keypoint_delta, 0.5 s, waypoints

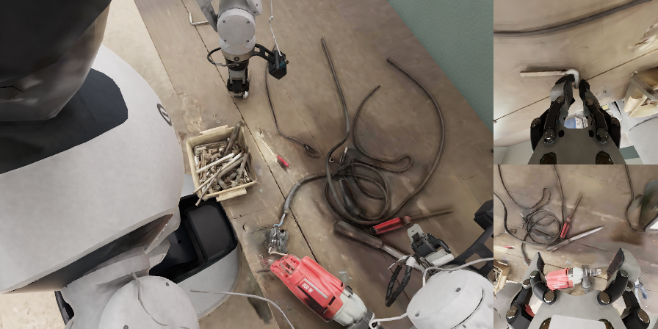R 334 555 30, 44 82 36, 65 -1 -76, 120. L -20 753 470, 0 99 -13, 1 -13 -99, 8. Camera 775, 0 94 33, 100 0 0

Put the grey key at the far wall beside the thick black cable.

L501500502501498482501502512
